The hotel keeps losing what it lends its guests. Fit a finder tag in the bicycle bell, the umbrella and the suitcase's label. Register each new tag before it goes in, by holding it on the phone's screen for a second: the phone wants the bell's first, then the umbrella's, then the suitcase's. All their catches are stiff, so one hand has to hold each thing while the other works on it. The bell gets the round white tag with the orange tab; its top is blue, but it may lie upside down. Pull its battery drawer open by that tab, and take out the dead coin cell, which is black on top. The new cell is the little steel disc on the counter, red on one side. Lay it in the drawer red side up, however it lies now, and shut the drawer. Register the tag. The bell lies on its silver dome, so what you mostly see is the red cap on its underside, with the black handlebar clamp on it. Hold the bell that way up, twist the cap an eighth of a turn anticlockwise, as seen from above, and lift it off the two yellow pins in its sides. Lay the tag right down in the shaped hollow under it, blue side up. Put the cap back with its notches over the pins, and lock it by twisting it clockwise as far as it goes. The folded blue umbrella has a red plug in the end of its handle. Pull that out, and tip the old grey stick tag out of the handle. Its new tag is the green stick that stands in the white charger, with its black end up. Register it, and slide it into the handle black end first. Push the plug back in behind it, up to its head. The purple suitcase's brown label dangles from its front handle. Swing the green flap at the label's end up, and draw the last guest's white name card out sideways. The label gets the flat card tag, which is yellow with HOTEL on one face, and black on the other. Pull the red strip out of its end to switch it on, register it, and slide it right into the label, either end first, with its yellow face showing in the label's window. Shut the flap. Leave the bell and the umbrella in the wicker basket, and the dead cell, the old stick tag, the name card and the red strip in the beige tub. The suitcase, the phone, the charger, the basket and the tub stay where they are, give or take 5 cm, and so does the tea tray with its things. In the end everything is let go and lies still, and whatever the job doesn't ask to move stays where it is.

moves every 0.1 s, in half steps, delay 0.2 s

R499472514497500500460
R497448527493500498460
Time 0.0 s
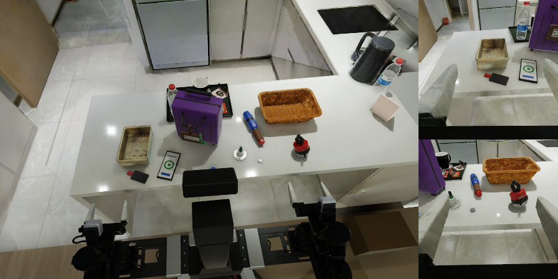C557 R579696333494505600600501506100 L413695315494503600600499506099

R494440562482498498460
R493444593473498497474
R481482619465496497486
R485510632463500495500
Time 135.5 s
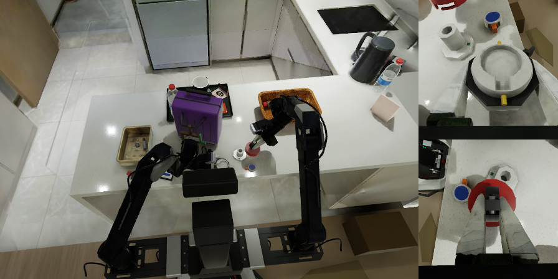C557 R546731392443581486474498596014 L510744374592539506500514401068

R553540547501524504490
R521528527503512506490
R505520514504506504490
R498506510504504504490
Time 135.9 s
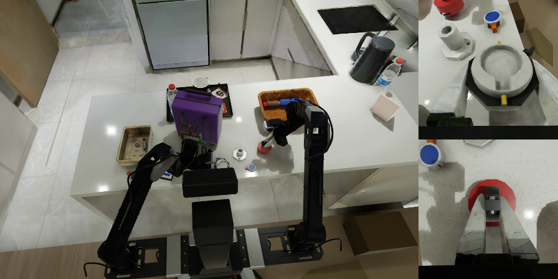C557 R560743401441581495494502600014 L510744374592539506500514401068

R498500507504502504490
R498498507
R498496507
R498496507
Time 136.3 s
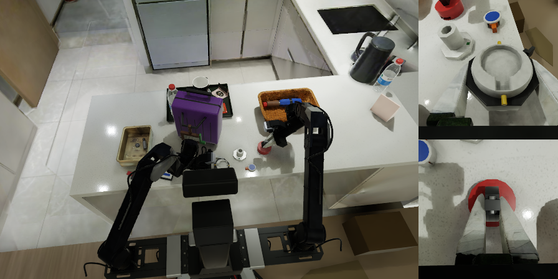C557 R560745402441580497495501600014 L510744374592539506500514401068

R498496507
R498496507
R500496506
R500498506
R501498504
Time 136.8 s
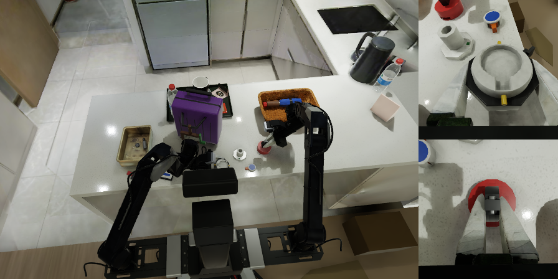C557 R560745403440580497496500600014 L510744374592539506500514401068

hold
hold
R499498501500500500540
R500500500500500500540
R500498500500500500534
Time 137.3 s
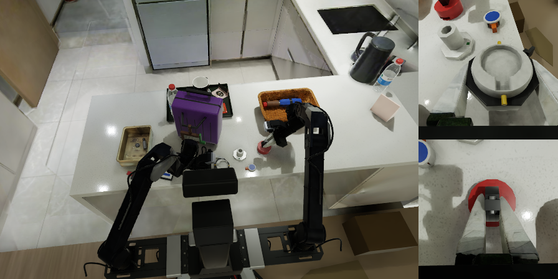C557 R560745403440580498496500600018 L510744374592539506500514401068

R500492500500500500515
R500494500
R500496500
hold
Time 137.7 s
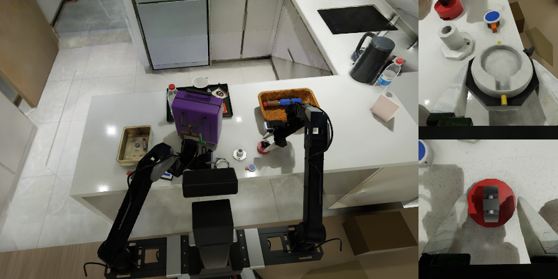C557 R560746403440580497496500600056 L510744374592539506500514401068

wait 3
R510472499503500500500
R521444502
R520432490504494499500
R515438475503490497500
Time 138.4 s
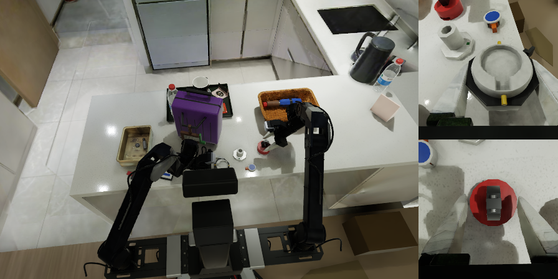C557 R561743402439580497496501600056 L510744374592539506500514401068

R488458433499478499500
R465474405500468500500
R442500391497456500500
R429520397497444500500
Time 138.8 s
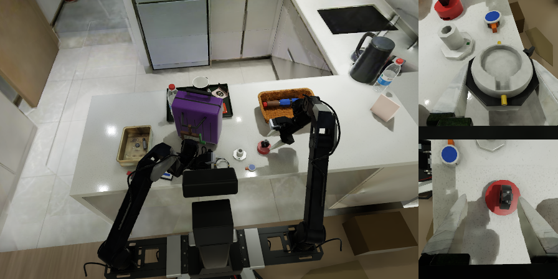C557 R562732395441580493485498599056 L510744374592539506500514401068

R438542435496450501500
R449550471494460503500
R468544491496472501500
R481532503497482500500
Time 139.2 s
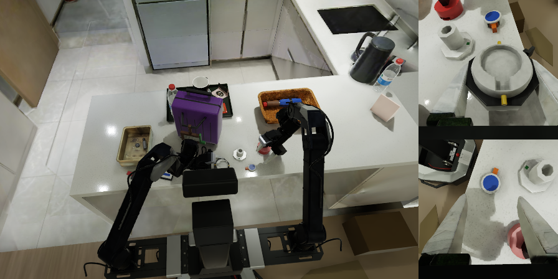C557 R550736379446579473453498589056 L510744374592539506500514401068

R488518505500490500500
R491510505501494499500
R493506501
R494502500
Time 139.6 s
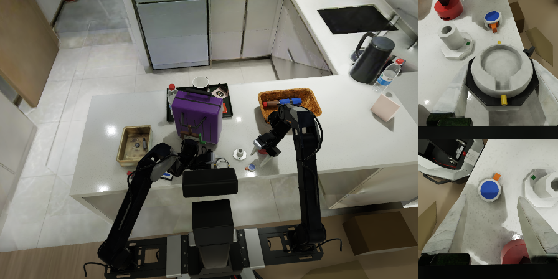C557 R547741379449579466445500583056 L510744374592539506500514401068

hold
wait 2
R492524491
R485546481500498503500
R484552474
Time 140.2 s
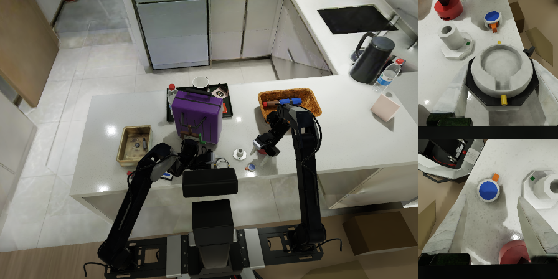C557 R546742379449579466444499583056 L510744374592539506500514401068

R486544478
R489528485
R492516491
R496508496
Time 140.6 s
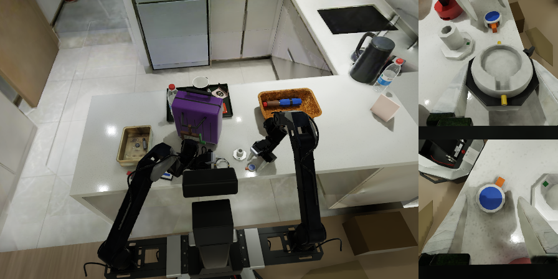C557 R544750376449579466443499582056 L510744374592539506500514401068

R496504498
hold
hold
hold
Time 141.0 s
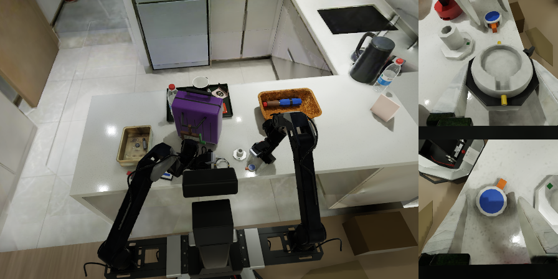C557 R544752376449579465443499582056 L510744374592539506500514401068

hold
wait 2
R500500500499500499460
R500500500499500499460
R500500500500500500460
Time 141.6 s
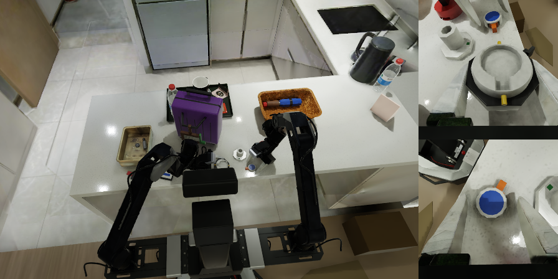C557 R543752375449579465443499582049 L510744374592539506500514401068

R500498500500500500466
R503498500500500500466
R501498501500500500466
hold
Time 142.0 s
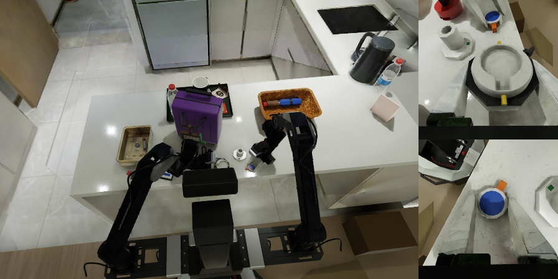C557 R543752375449578465443500582035 L510744374592539506500514401068

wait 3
R499470501
R496438501503500500490
R460416504511504501490
R425408503517506504490
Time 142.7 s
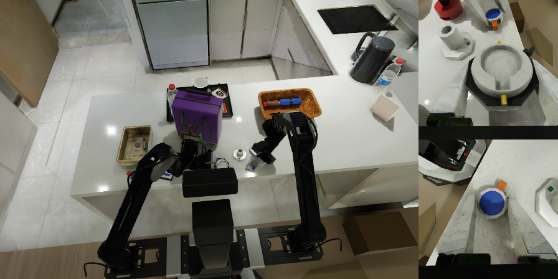C557 R543749375449578464443501582035 L510744374592539506500514401068

R389416490521504511490
R375430478521504514490
R387460468518502516490
R403482461513500518490
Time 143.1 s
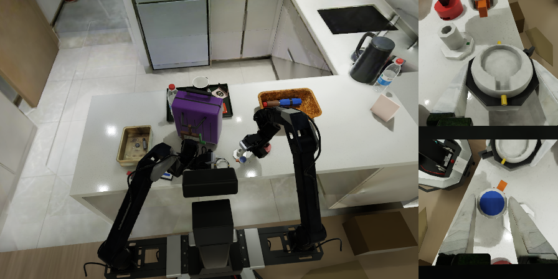C557 R528733375445580476449490585035 L510744374592539506500514401068

R445508472505500509490
R472524484
R490522495
R497518497
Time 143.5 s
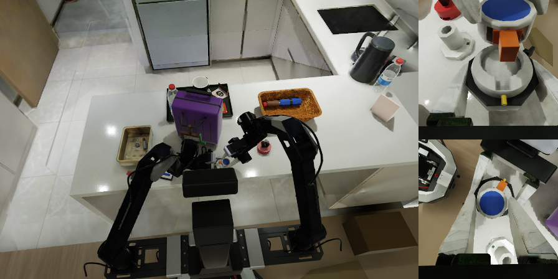C557 R511729370437576483451479584035 L510744374592539506500514401068

R499508499
hold
hold
hold
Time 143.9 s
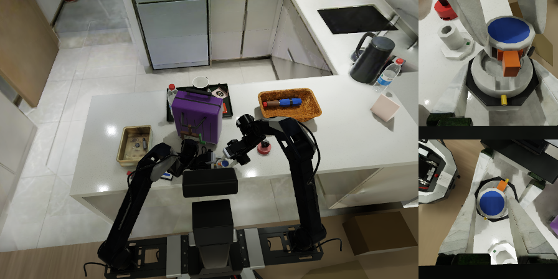C557 R511732370438576482451480585035 L510744374592539506500514401068

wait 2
R497504503
R495506507501500501490
R495506507
R498506504
R498502504
hold
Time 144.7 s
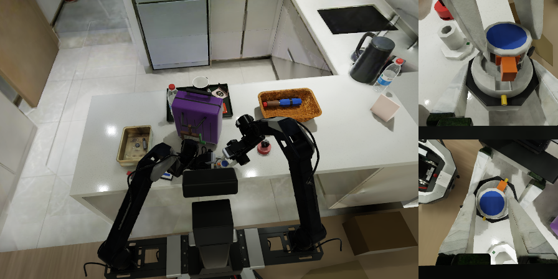C557 R510733371437576482451479585035 L510744374592539506500514401068

hold
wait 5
R501506499
R501512499
R500518500
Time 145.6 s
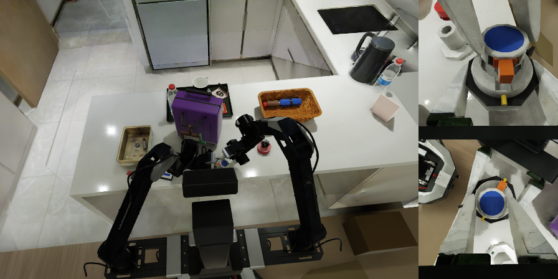C557 R510733371437576483451479585035 L510744374592539506500514401068

R499526499
R499522499
R501516499
R501508499
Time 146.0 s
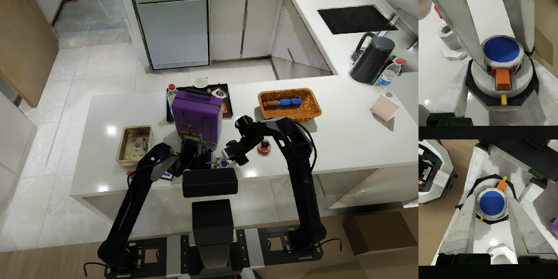C557 R510736372437576483451478584035 L510744374592539506500514401068

R501504499
R501504499
hold
R501504499
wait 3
R501502499497500500516
